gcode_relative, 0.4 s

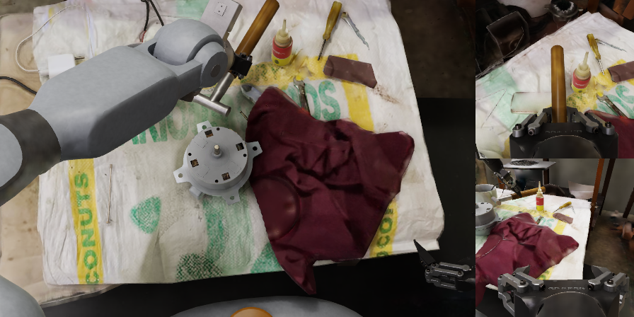R 304 -314 113, 78 25 -57, 30 -95 0, 102. L 653 -36 75, 39 -29 -87, -58 -81 0, 25. Camera 102 32 1175, 32 -4 -95, -12 -99 0

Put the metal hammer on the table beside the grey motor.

T2 G91 G1 X-0.1 Y0.3 Z59.1 A-0.1 B-0.1 C0.0 S0.0
